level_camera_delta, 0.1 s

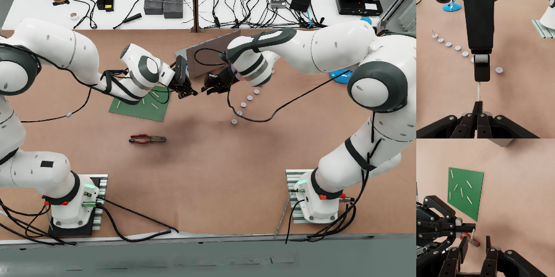R 8 884 625, -70 72 -4, 72 70 1, 32. L -46 911 630, 71 71 -1, -1 -1 -100, 2. Camera 1076, 2 91 40, 100 -2 0

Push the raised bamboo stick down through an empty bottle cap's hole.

R491507510502502501501 L502503508501498500498
